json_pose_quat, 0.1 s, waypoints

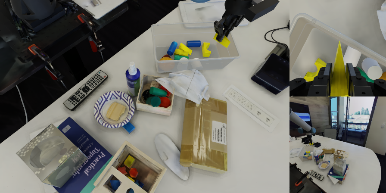R 601 348 202, 1 0 -100, -26 -97 0, 17. Camera 716 -191 670, -30 34 -89, 74 67 1
{"arm": {"position": [0.601, 0.348, 0.202], "rotation": [0.002, -0.992, 0.130, -0.004], "gripper": 0.017}}

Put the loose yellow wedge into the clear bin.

{"arm": {"position": [0.590, 0.381, 0.201], "rotation": [0.002, -0.992, 0.125, 0.000], "gripper": 0.000}}
